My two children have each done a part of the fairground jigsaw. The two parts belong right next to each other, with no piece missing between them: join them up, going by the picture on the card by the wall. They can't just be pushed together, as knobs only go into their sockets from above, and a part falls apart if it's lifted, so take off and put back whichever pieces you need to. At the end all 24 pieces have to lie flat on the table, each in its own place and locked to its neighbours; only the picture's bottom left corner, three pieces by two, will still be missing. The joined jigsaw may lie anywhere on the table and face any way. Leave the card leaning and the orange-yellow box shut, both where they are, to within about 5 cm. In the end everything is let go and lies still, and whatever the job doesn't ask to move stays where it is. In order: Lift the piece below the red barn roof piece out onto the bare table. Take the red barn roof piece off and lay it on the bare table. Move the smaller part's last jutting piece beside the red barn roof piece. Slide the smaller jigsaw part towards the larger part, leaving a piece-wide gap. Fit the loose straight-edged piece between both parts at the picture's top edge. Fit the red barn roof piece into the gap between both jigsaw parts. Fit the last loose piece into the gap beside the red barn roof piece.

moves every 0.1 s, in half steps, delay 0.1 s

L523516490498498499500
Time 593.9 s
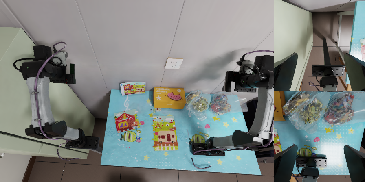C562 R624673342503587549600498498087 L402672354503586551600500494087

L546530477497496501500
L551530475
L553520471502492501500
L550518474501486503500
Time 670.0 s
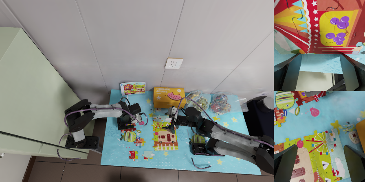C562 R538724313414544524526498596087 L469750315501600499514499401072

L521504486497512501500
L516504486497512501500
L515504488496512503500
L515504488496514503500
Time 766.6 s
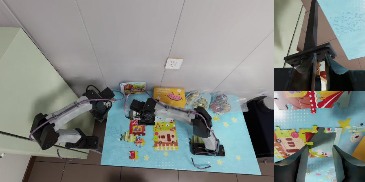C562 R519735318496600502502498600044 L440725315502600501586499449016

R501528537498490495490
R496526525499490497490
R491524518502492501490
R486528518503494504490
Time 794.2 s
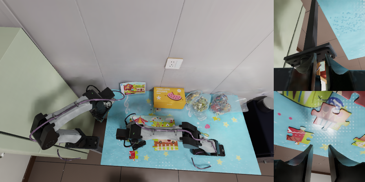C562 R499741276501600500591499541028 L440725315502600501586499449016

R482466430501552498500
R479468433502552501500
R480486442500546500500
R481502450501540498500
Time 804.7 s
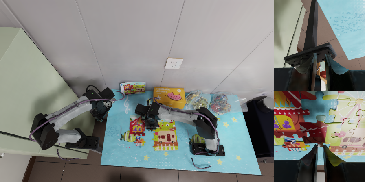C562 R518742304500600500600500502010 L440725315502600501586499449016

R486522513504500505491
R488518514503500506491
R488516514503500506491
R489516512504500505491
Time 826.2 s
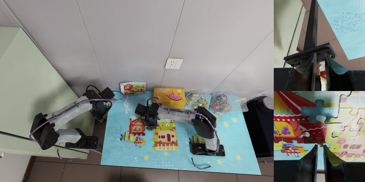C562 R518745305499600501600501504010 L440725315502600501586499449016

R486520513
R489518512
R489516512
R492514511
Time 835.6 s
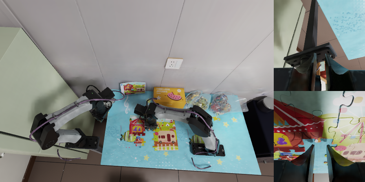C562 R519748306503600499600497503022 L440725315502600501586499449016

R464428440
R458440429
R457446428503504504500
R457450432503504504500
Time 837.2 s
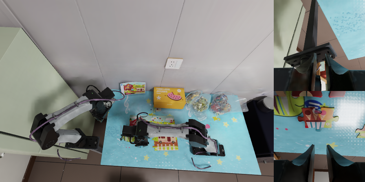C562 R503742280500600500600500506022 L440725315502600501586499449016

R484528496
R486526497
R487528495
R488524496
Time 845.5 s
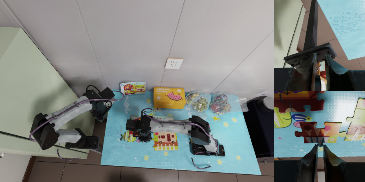C562 R511740287504600500600496500010 L440725315502600501586499449016

R555474538501492512491
R524498531502492514491
R492510520504490518491
R476510512503490520491
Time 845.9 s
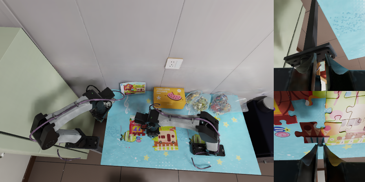C562 R521740293506600499600494498010 L440725315502600501586499449016

R469510508504490518491
R472514506502492514491
R480520503501492512491
R486516502500492509491
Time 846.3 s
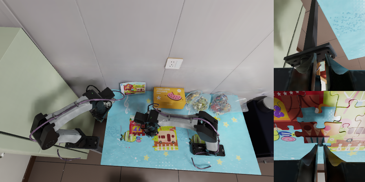C562 R518743295501600500600499499010 L440725315502600501586499449016

R488512501500494509491
R489510499500494509491
R491510500500494509491
R494506499500494509491
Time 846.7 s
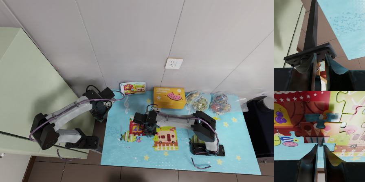C562 R517747295500600501600500500010 L440725315502600501586499449016

R494504499498494508491
R495502497499494506491
R495500497499494506491
R497496496499494506491
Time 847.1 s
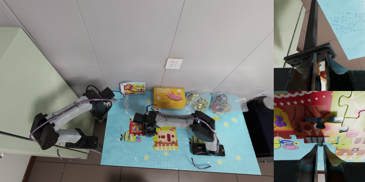C562 R516748296500600501600500500010 L440725315502600501586499449016

R497494496499494506491
R497492496499494506491
R497492496499494506491
R497492496499494506491
R497492496499494506491
R497492496499494506491
R498492495499494506491
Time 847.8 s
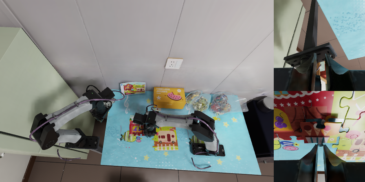C562 R516749296500600501600500500010 L440725315502600501586499449016

R497490496499496506491
R495486497499498506491
R493484496499498506491
R493484496499498506491
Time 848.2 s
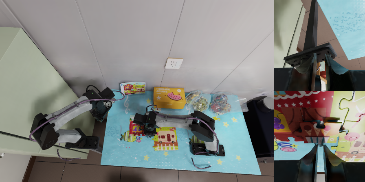C562 R517750295500600501600500502010 L440725315502600501586499449016

R495484497499498506491
R495484497499500506491
R497484496
R500484496498498504491
R499484497
R497482496
R497482496
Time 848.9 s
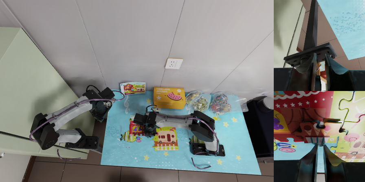C562 R517750295500600501600500503010 L440725315502600501586499449016

R496482498
R496482498
R496482498
R496482498
R496482498
R496482498
R496482498
R497482496
R496482498
R496482498
R504468493
R511454488
R522438480
R533426472
R535438471
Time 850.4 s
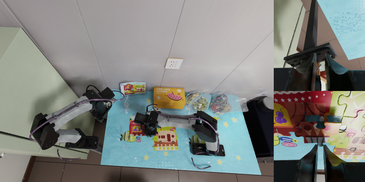C562 R517746295497600502600503503010 L440725315502600501586499449016

R532454474
R517482484496502495491
R505498494496502495491
R496510498
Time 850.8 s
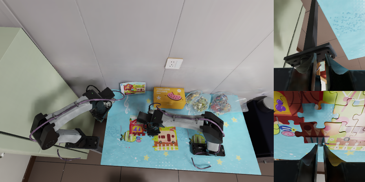C562 R520740295496600502600504503010 L440725315502600501586499449016

R488518501
R487518500
R484522501
R480520503
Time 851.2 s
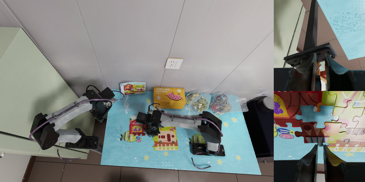C562 R520743295499600501600501503010 L440725315502600501586499449016

R477518506
R475520505
R475518505
R475518505499500506491
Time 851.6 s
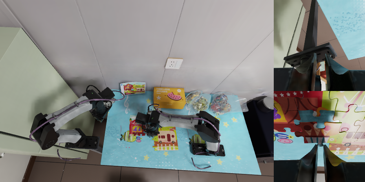C562 R519745295500600501600500503010 L440725315502600501586499449016

R476514503499500506491
R478514502
R484514501
R487514500
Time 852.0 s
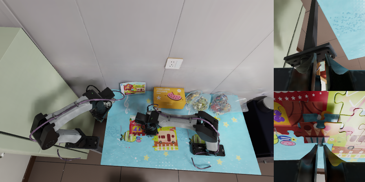C562 R518746295498600502600502503010 L440725315502600501586499449016

R488512498
R490512497
R492512498
R492510498
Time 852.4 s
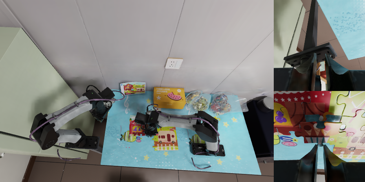C562 R517747296497600502600503503010 L440725315502600501586499449016

R492510498
R492510498
R493510496
R492510498
R492508498
R492506498
R492504498
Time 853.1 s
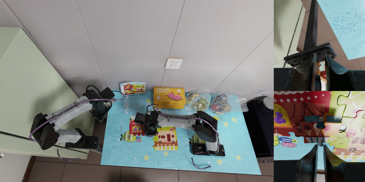C562 R517747296497600501600503503010 L440725315502600501586499449016

R492504498
R492504498
R492504498
R492506498
R494504499
R494500499
R493498501
R495498502
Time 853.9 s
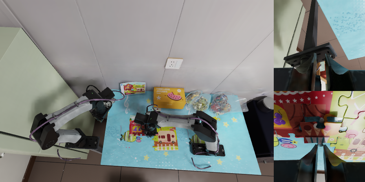C562 R517748295498600501600502503010 L440725315502600501586499449016

R493498501
R493498501
R495498502
R495498502
R495498502
R493498501
R495498502
R497504501500500500491
R500510500499500497491
R500510500
R500506500
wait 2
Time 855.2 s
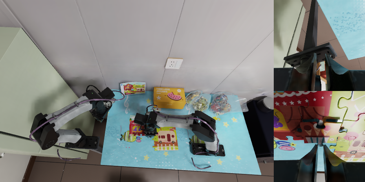C562 R517750295499600500600501503010 L440725315502600501586499449016

hold
hold
hold
hold
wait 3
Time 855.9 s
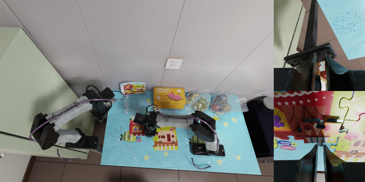C562 R517750295499600500600501503010 L440725315502600501586499449016

hold
R505504498
R509506496499500497491
R506504497
R506504497
R505504498
R505504498
R505504498
R506504497
R506504497
R505504498
R505504498
R505504498
R505502498
R505502498
R505502498
R505502498
R505502498
R505502498
R505502498
R505502498
R505502498
R505502498
R505502498
R505502498
R505502498
R505502498
R505502498
R505502498
R505502498
R505502498
R505502498
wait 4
R503504499
R503510499499502497491
R503516499498502495491
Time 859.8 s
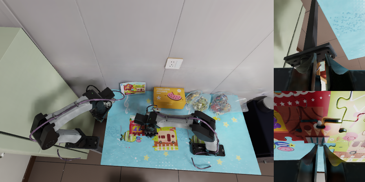C562 R518750295500600500600500503010 L440725315502600501586499449016

R503518499
R500514500
R502514501
R503516499498500495491
R500508500499500497491
R497502501500502500491
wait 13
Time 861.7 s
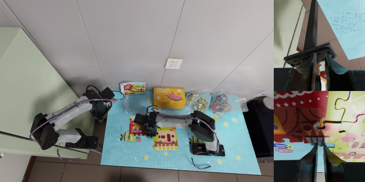C562 R518751295501600499600499502010 L440725315502600501586499449016

R493476501
R487450502
R493430496
R502416488
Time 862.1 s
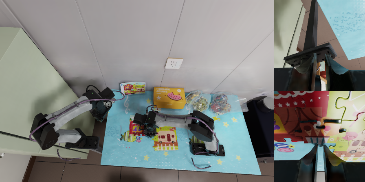C562 R517749295502600499600498501010 L440725315502600501586499449016

R516420483
R517416484502496505491
R503428495502496513491
R490442502505496516491
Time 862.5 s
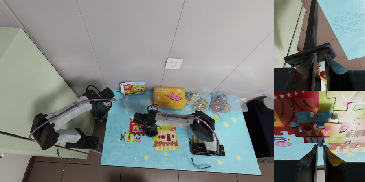C562 R520745294506600497600494500010 L440725315502600501586499449016

R484468505505496516491
R479482505505494516491
R479482505505494516491
R478492507505494516491
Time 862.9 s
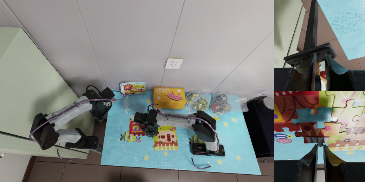C562 R519744294505600498600495500010 L440725315502600501586499449016

R481498506503494515491
R484504505502494513491
R487500504502494513491
R487504504503494511491
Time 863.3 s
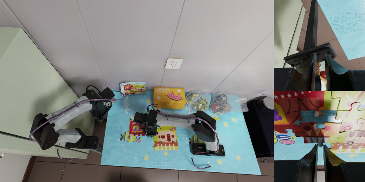C562 R518745295502600499600498500010 L440725315502600501586499449016

R488506505502494510491
R488510505502494510491
R489506503502494510491
R489502503502494510491
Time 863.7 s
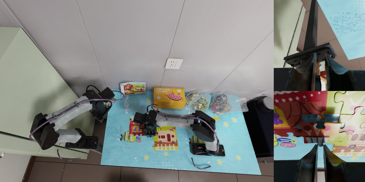C562 R518747295502600499600498500010 L440725315502600501586499449016

R489500503502494510491
R489498503502494510491
R492496503503494508491
R492494503503494508491
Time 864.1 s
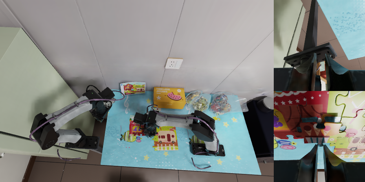C562 R517749295501600498600499499010 L440725315502600501586499449016

R492492503503494508491
R492492503503494508491
R492492503503494508491
R492492503503494508491
R492492503503494508491
R492492503503494508491
R495490502501494507491
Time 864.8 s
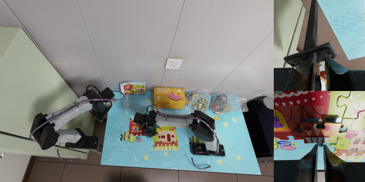C562 R517749295500600499600500500010 L440725315502600501586499449016

R495488502502496505491
R495488502502498505491
R495486502
R495486502
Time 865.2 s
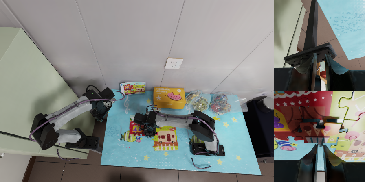C562 R517750295500600499600500501010 L440725315502600501586499449016

R497488501
R497486501
R500490500501498503491
R503494499500498500491
R504496500
R504494500
R504494500
R503494499
R503494499
R503494499
R503494499
R503494499
R502494501
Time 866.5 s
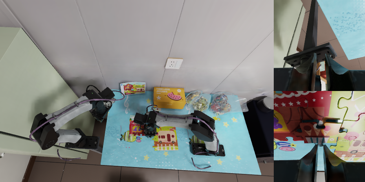C562 R517750295500600499600500502010 L440725315502600501586499449016

R500494500
R500492500
R500492500
R500494500
R500492500
R502494501
R502496501
R502496501
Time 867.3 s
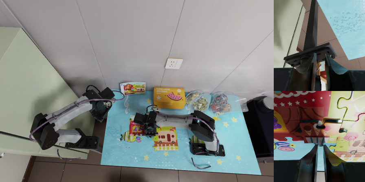C562 R518750295500600499600500502010 L440725315502600501586499449016

R499494502
R496494503
R496492503
R496492503
R496492503
R496492503
R496492503
R496492503
R496492503
R496492503
R496494503
R497494501
R496494500
R496496500
R496496500
R496496500
R496496500
R496496500
R496496500
R497496501
R497496501
R497496501
R498496499
R498496499
R498496499
R498496499
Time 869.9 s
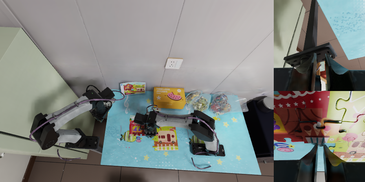C562 R518750295500600499600500502010 L440725315502600501586499449016

R498496499
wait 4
R504510497497500496491
R506520497497500494491
R506522497497500492491
R509526496496500491491
R512532495497500489491
R512532495497500489491
R512532495497500489491
R506520497497500494491
R503508499499500497491
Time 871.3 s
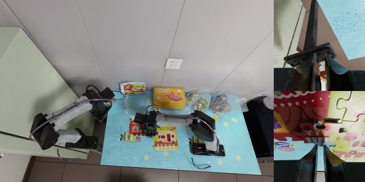C562 R518750295500600499600500502010 L440725315502600501586499449016

R501506498
R501506498
R501506498
R501506498
R501506498
R501506498
R501506498
R503506499
R503506499
R501506498
R501506498
R501506498
R503506499
R505514498498500495491
R508522497497500492491
R509526496496500491491
R509528496496500491491
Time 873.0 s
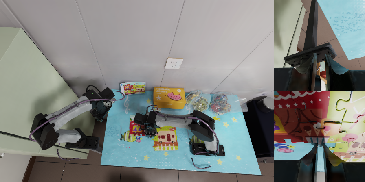C562 R518751295501600498600499502010 L440725315502600501586499449016

R509524496497500492491
R509524496497500492491
R509524496497500492491
R508524497497500492491
R504510497499500497491
R500498500500500500491
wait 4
R500498500500500500514
R500498500500500500513
R500498500500500500510
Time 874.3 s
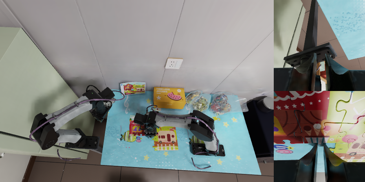C562 R518751295501600498600499502016 L440725315502600501586499449016

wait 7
R499484497
R499470497
R501444503509500500508
R503416508517502502508
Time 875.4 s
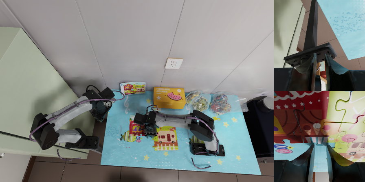C562 R518751295502600498600498502023 L440725315502600501586499449016

R507396517532502503515
R509386525544502503511
R514388534550504499516
R521394542554506497510
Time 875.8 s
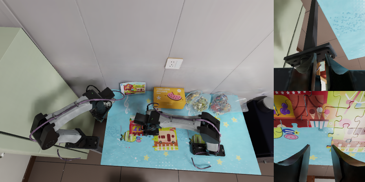C562 R517738296499600510600501504041 L440725315502600501586499449016

R528400546555506495516
R530398547556506496511
R527392548558506497516
R526388550559506499511
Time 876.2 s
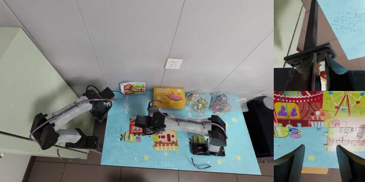C562 R519725300500595532600499504061 L440725315502600501586499449016

R523414542546506499506
R522442532532506499500
R517462523521506499500
R511472517515506501500
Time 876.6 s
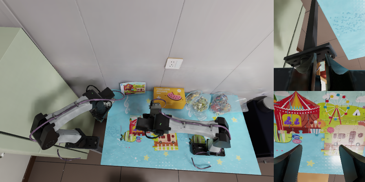C562 R521716304501588548600497503069 L440725315502600501586499449016

R507472513512504502500
R505472512512504504500
R505472512512502504500
R503474511512502504500
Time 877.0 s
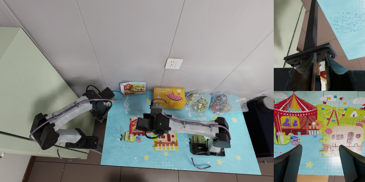C562 R521716304502587549600496502069 L440725315502600501586499449016

R503474511512502504500
R503474511512502504500
R503474511512502504500
R503474511512502504500
R503474508509502505500
R503476508509502505500
R502476505506502505500
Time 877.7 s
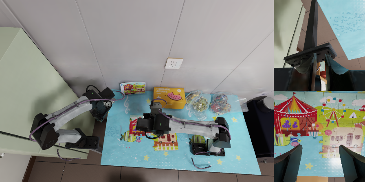C562 R521716305503586550600496502069 L440725315502600501586499449016

R502476505506502505500
R502476505506502505500
R502478505506502505500
R502478505506502505500
R502480505507502504500
R502484505505502503500
